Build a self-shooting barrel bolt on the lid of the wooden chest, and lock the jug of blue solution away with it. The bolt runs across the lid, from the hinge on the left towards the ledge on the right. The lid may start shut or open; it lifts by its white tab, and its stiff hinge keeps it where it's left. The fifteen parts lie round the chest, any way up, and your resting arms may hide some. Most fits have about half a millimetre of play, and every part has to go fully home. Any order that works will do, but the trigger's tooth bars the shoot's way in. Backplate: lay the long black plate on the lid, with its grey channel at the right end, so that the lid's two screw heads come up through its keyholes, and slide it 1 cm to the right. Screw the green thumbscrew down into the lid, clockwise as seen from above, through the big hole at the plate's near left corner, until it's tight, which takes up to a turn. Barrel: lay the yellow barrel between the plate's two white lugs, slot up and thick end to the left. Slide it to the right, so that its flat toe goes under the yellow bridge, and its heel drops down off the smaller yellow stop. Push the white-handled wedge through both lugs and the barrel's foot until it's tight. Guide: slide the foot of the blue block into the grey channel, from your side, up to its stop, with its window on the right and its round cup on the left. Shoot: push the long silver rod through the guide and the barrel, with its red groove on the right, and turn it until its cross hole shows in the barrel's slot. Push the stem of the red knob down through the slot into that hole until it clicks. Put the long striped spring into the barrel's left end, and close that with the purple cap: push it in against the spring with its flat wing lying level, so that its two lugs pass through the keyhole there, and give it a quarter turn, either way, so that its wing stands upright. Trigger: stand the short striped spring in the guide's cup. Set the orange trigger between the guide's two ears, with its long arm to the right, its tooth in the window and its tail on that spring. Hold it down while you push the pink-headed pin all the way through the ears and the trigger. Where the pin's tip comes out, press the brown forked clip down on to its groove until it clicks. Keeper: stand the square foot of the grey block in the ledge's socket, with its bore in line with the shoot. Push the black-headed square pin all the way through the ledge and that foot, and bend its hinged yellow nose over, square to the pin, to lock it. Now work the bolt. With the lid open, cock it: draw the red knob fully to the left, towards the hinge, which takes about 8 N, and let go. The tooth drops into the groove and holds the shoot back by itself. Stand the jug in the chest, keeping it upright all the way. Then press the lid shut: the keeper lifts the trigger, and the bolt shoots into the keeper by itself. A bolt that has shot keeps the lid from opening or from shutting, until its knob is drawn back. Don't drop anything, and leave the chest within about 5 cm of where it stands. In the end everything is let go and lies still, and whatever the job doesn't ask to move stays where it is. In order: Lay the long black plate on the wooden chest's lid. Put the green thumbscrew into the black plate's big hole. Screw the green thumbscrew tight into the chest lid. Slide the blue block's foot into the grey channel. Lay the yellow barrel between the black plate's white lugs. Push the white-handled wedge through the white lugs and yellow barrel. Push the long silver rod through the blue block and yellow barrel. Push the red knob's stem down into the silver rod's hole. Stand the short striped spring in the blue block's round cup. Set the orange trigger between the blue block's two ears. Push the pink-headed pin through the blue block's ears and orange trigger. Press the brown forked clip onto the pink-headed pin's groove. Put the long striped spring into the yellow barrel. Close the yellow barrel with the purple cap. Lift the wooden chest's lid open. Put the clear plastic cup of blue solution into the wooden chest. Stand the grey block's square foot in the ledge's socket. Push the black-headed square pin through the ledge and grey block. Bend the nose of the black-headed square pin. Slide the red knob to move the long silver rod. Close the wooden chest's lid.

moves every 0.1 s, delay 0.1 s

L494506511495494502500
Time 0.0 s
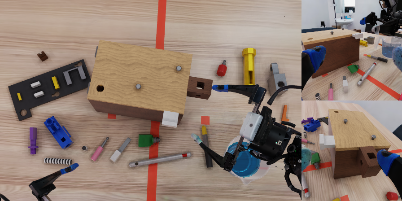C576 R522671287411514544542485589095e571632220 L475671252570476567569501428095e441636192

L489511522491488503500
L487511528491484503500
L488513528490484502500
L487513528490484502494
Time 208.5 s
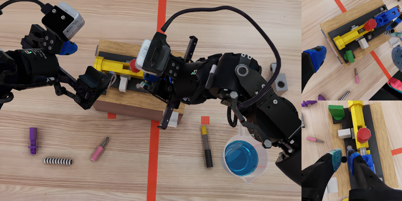C576 R497661300437575522536503593008e565624246 L476652303558575533572472437094e421625240

R502493513501503499492
R499495508
R499500506501502500492
R499504505500502499492
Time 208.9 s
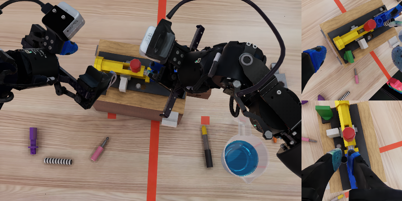C576 R498659303439575525540501592008e564623248 L476652303558574533572472437094e421625240

R498505505500502499492e498497505
R498505505e498496505
R499505505500501498492
R500505505
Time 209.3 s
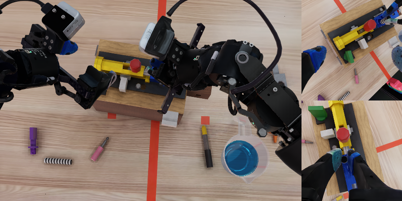C576 R499661306441576527543501590008e564622249 L476652303558574533572472437094e421625240

R497502502
R498501500
R498501500
R498501500
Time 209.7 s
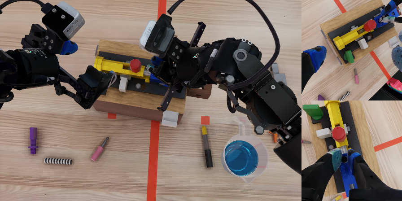C576 R499662306442576528544501590008e563622250 L476652303558574533572472437094e421625240

R498501499
R498501499
R498500499
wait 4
R500502500
R499503499
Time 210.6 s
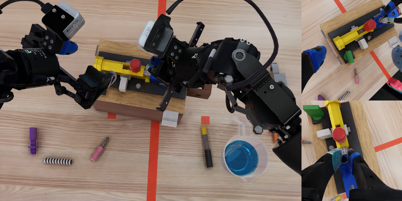C576 R498662306441576527543501590008e563622250 L476652303558574533572472437094e421625240

R500504499
R500504499
R500503500
R500502499
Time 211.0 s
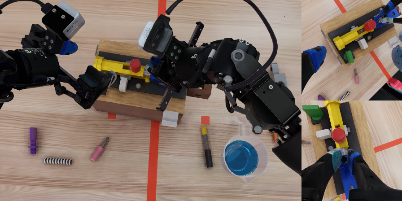C576 R498662307441576528543500590008e563622250 L476652303558574533572472437094e421625240

R500502499
R500502499
R500502499
R500502499
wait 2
R501501499
R501499499
R502500500
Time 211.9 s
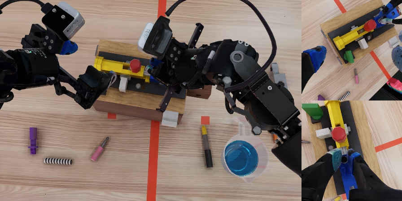C576 R498663306442576528543500590008e563623250 L476652303558574533572472437094e421625240

R503502500
R502502500
R502502500
hold
hold
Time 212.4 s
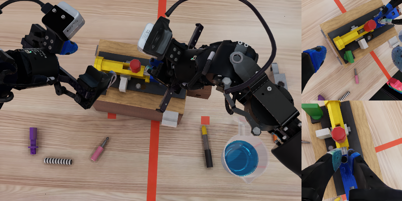C576 R498663306441576528543500590008e563623249 L476652303558574533572472437094e421625240

hold
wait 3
R501498501
R501495502500501500492
R501496502501501500514
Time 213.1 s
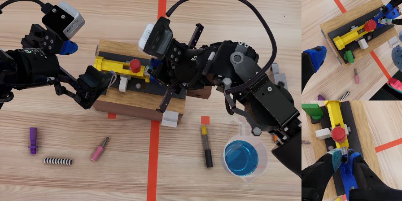C576 R498663306441576528543500590008e563623249 L476652303558574533572472437094e421625240

R501497502501501500509
R500497502501500500505
R500497501
R500497502
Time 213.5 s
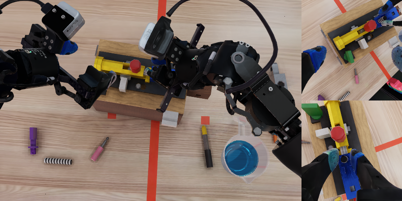C576 R498663306441576528543500590017e564622249 L476652303558574533572472437094e421625240

R500497502
R506488499
R513480495
R522485497499504499500
R527492502498508498500
R531503506496513497500
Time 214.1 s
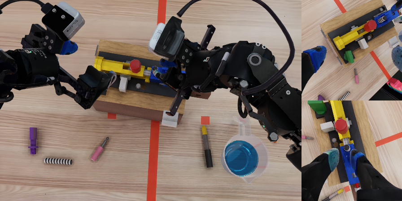C576 R505659304443577528547502588017e568621247 L476652303558574533572472437094e421625240

R534510509494516497500
R522508505495510498500
R524510504496511498500
R529512506495515498500
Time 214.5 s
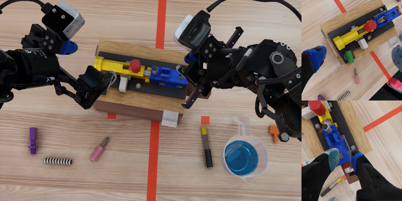C576 R515661306451581533561505579017e571620244 L476652303558574533572472437094e421625240

R524510504496511497500
R525511502495511497500
R529513502494514498500
R525512501495511498500
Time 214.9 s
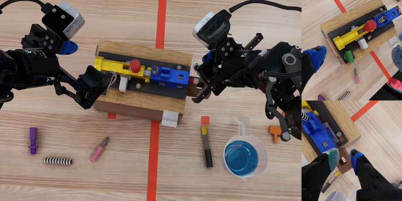C576 R526666308460585535575508566017e573620242 L476652303558574533572472437094e421625240

R524513499495511498504
R528517499494514498500
R524514499495511497500
R524515497495511498500
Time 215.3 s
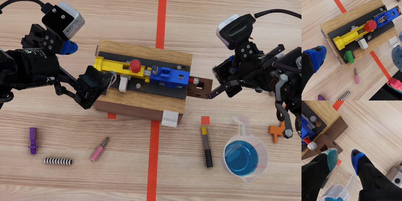C576 R535671307468588535584509553020e574620240 L476652303558574533572472437094e421625240

R527518497494514498500
R524516497495511498500
R523514497495511498500
R528517498495514497500
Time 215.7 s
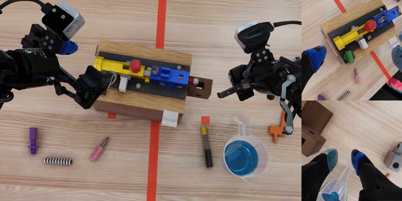C576 R544677306475591533592511539020e575620238 L476652303558574533572472437094e421625240

R522514498496511498500
R523513496495511498506
R528514495495515497506
R522511496496511498500
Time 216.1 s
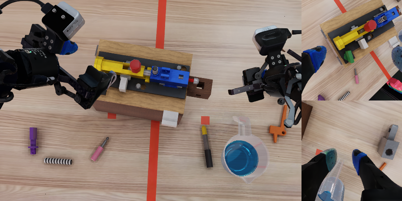C576 R554683304485594530597509521025e575621238 L476652303558574533572472437094e421625240

R522512493495511498500
R528513491495515497500
R522511491496511498500
R521512489496510498500
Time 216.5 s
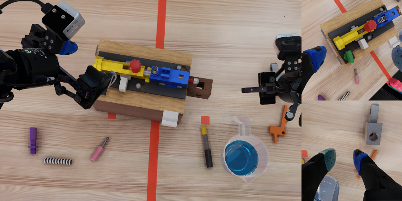C576 R563687301493596526600506505026e575621236 L476652303558574533572472437094e421625240

R522513488495512498500
R523513487495511498500
R518510488497509498500
R514508489498508498500
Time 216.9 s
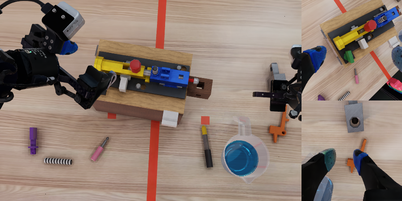C576 R570692296499598521600503491026e576622235 L476652303558574533572472437094e421625240

R511507491498506499500
R509505493499505499500
R508504495499504499500
R507504495499503500500
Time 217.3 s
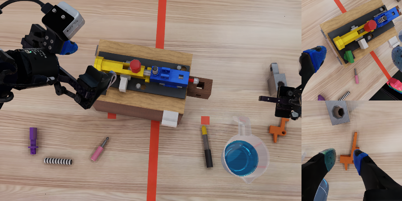C576 R574694293502598519599502484026e576622233 L476652303558574533572472437094e421625240

R506504496499503500500
R507504495499504499500
R506504495499504499500
R505502497
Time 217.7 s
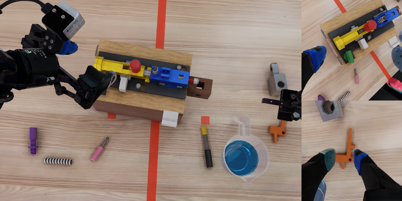C576 R576695291503598517598501480026e576622233 L476652303558574533572472437094e421625240

R503501499
R502500500
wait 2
R502507503
R502515504
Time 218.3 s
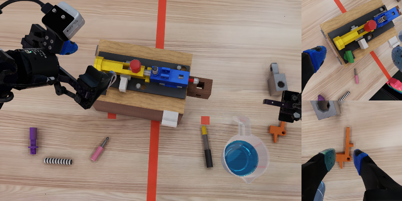C576 R578696290504598517598500478026e576623233 L476652303558574533572472437094e421625240

R497519505
R493518507
R494518507
R494518507
